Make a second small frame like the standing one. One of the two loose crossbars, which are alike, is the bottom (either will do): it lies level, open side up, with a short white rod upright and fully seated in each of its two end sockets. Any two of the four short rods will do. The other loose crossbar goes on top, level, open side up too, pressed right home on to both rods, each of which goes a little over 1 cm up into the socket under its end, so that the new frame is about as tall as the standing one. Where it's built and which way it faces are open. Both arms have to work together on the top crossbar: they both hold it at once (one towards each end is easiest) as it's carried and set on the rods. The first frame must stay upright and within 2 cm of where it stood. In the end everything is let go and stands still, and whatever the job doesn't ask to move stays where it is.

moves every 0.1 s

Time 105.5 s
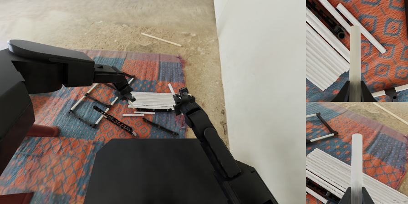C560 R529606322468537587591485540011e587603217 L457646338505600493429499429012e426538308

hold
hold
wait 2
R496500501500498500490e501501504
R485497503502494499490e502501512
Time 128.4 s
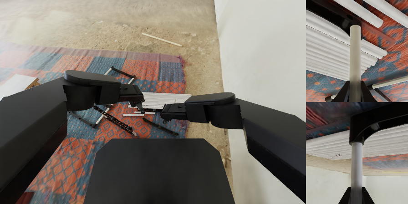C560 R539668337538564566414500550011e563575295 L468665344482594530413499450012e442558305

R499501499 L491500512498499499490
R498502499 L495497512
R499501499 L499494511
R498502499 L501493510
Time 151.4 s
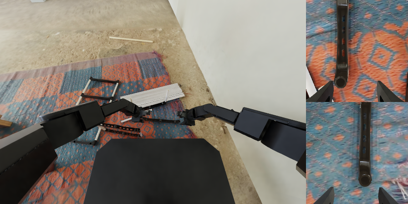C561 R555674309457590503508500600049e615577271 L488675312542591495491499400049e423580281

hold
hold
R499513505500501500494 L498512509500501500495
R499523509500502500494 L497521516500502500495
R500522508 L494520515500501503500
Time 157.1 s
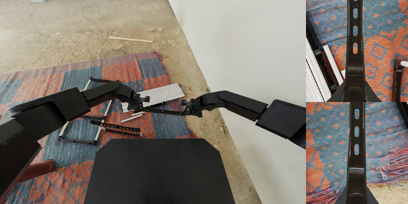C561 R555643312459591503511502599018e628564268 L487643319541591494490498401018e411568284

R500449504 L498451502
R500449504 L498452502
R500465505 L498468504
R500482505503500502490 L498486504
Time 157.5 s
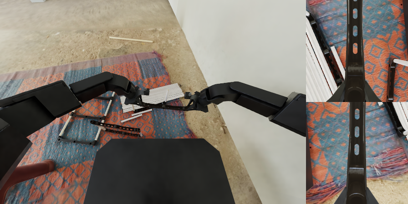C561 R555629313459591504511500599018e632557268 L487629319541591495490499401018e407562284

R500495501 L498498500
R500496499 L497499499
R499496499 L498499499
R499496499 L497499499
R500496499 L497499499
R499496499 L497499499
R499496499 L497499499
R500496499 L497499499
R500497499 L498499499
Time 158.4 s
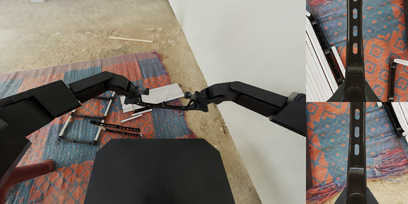C561 R555629313458591504510500599018e632557268 L487628320541591495489499401018e406562284

R501497500
R501497500
R501497500
R501497500 B500498506
R501497500 B501495511
R502498500 B502492517
R502498500 B503489518
R502498500 B503488521
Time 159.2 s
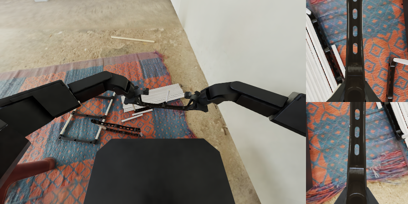C561 R555628313458591504510500600018e632557269 L487628319542591495490500401018e406561283

R502498500 B504487521
R502498500 B505487521
R502498500 B505487521
R502498500 B505487520
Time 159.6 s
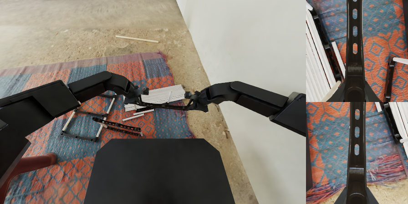C561 R555628313458590504510500600018e632557269 L487628319542591495490500401018e406561283

R502499500 B505487520
L499502500 B505487520
L499502500 B505487520
L499502500 B505487521
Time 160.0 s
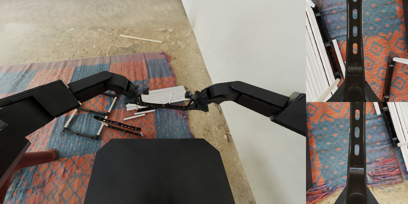C560 R554623314457590504510500600018e631553269 L486623320542591496490500401018e405557284

L499502500 B505487521
L499502500 B505487521
L499502500 B505487520
L499502500 B505487520
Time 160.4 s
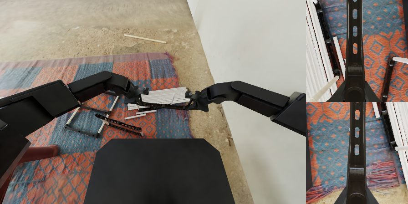C560 R554623314457590505510500600018e631552269 L486623320542591496490500401018e405557284

B505487520
B504487521
B504487521
B504487521
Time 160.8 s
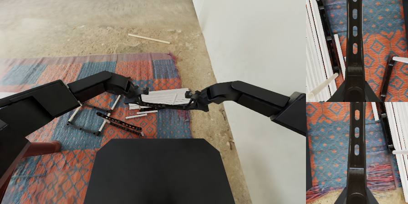C560 R547626315457590505510500599018e625555270 L479626322542590496490500401018e398560286

B505487521
B505487520
B505487520
B505487520
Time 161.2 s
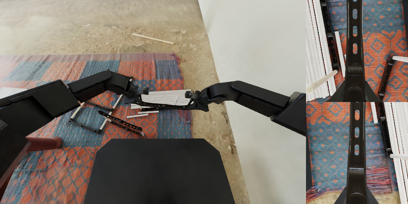C560 R551626312457590505510499599018e628555267 L483625319542590496489500401018e402559283

B505487520
B505487521
B505487521
B503490515
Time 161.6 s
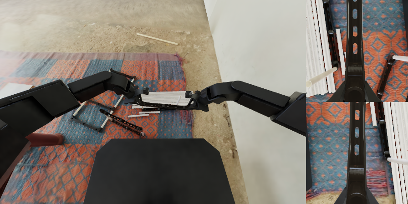C560 R551625312457590505510499599018e628555267 L483625319542590496490500401018e402559283

B502493509
hold
hold
hold
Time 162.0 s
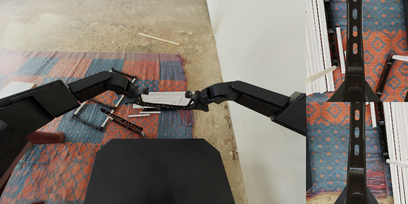C560 R551625312457590505511499599018e628555266 L483625319542590495489500401018e402559283

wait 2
R500493511505499499490 L500494508505499500490
R500486523511498498490 L500486516511497500490
R500484531516496497490 L498484520516496500490
R498485532517495497490 L497486519517496499490
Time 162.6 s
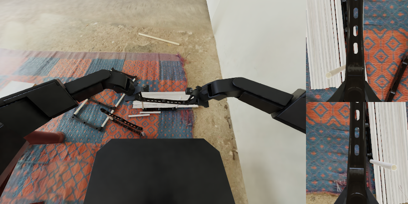C560 R552621320458589518508484598018e629554267 L484621325542590511493516402018e400559282

R497490528516495498490 L497491515515497499490
R494493525515495499490 L496493513514497499490
R494496516510497499490 L497495508509498499490
R494496514509497500490 L496497506508498499490
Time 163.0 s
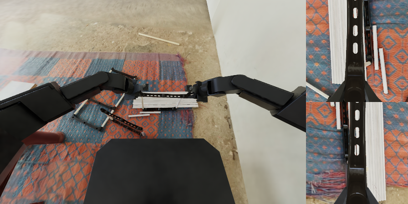C560 R551618328458585532504467594018e628553268 L483619331542586529496533406018e398560279

R495496517510496500490 L497497509510498499490
R495497515509496500490 L497499506508498499490
R495499511506498500490 L496499505505498499490
R496503508505499499490 L497502503505499499490
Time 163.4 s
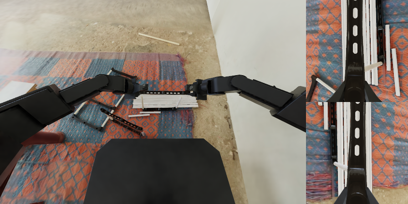C560 R551617333457581540502457590018e628554268 L483618334543582539499543410018e398561277

R497506508506499499490 L497506503505499500490
R496509504505499500490 L498508500504499500490
R497511504505499500490 L499509500504500500490
R497513503504499499490 L500510499504500500490
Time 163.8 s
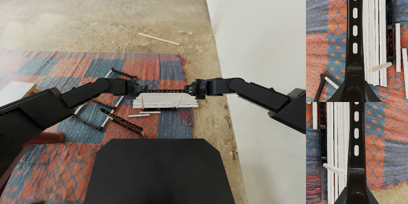C560 R550618336456577546501449586018e628555268 L482619337543578546500551414018e397563276

R497513503504499499490 L499510499504500500490
R498511501 L500509497
R499510498 L500507495
R498507499 L500505496
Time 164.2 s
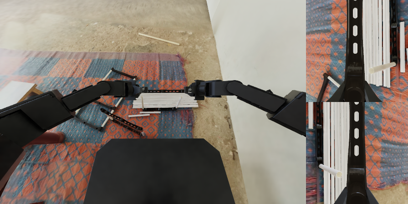C560 R550619336456576549501446584018e627556267 L482620337542577548500553415018e397564275

R498507499 L500505497
R498507499 L500504497
R498507499 L500504497
R498507499 L500505497
R498507499 L500504497
R500506500 L500504497
R500505500 L501504497
R501504500 L502504497
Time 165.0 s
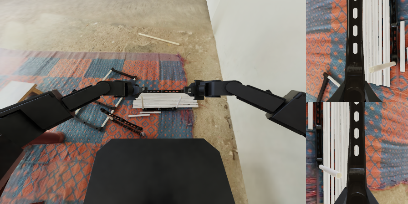C560 R550619337456575549501446584018e627556268 L482620337542577549500553415018e397564275

R501504500 L502504497
R502504500 L502504497
R502504500 L502504497
R502503500 L502503497
R501502500 L502503497
R501502500 L502503497
R501502500 L502503498
R501502500 L502503498
L502502498
L502502498
L502502498
L502502498
L502502498
L502501498
L502501499
L502501499
L502500499
hold
L502500499
R499511499498499500490 L500511497498500500490
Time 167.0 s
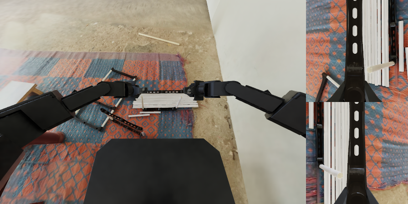C560 R550621337456576548500447585018e626557268 L482621336542577548500553415018e397564275

R498522497496499500490 L499522494496499500490
R498528496494500500490 L496528493494498500490
R499526496495500500490 L497526495495498500490
R499518498497500500490 L498519499497498500490
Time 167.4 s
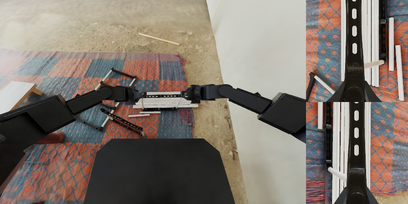C560 R548630335456579543499452588018e623560270 L480630333542580543501547412018e398566274

R500514498498500500490 L500514501
R500512499 L500512501499499500490
R500512499498500500490 L499511501
R500510499 L499510501498499501490
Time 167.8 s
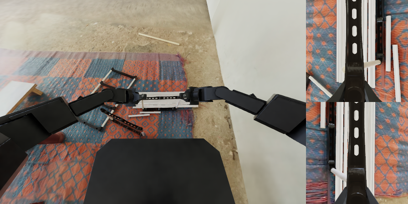C560 R548634335456580541499454589018e622562270 L479634333541581542502546411018e399568273

R501506500 L500507502
R501506500 L501506503
R500507500 L500507503
R500508500 L499509503
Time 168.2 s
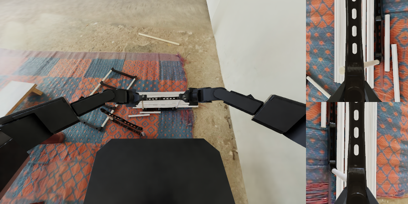C560 R548636335456580541499454589018e621562271 L480636333541581542501545411018e400568274

R501505500 L500507503
R501502500 L500505502
L500502502
L500502502
L500502502
L500502502
L500502502
L500501502
L500501502
L500501503
L500501503
L500501502
L499500502
L499500502
L499500502 B506497500
L499500502 B511496500
